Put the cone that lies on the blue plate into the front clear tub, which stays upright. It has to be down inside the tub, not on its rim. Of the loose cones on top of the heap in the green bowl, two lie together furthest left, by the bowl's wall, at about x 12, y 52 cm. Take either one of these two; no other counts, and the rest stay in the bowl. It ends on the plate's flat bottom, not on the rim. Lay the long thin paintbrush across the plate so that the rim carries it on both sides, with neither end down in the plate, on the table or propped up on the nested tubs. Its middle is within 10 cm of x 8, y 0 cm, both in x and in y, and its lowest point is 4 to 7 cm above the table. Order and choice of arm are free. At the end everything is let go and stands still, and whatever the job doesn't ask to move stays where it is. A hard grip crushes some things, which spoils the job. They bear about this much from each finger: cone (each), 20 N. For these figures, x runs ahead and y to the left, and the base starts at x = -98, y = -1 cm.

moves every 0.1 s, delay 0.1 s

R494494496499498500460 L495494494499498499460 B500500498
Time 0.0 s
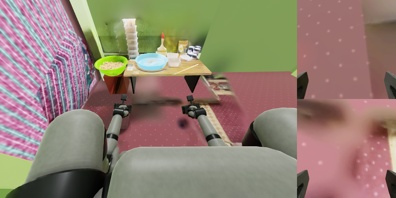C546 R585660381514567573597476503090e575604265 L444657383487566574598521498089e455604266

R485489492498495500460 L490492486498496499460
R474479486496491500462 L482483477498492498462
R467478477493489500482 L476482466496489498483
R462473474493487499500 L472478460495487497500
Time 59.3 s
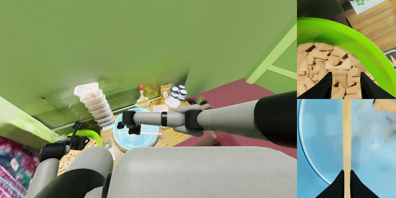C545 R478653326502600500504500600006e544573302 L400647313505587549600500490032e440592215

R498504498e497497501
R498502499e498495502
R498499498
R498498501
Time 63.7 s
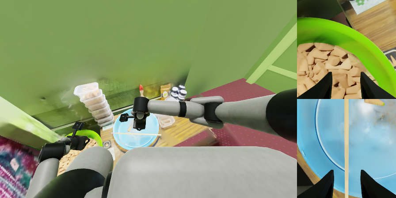C545 R484633326488599502503499600031e562566306 L400647313505587549600500490032e440592215

hold
hold
hold
hold
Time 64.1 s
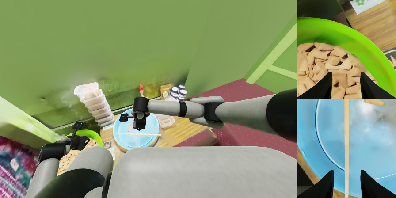C545 R484633326488599501503499600031e562566306 L400647313505587549600500490032e440592215

done
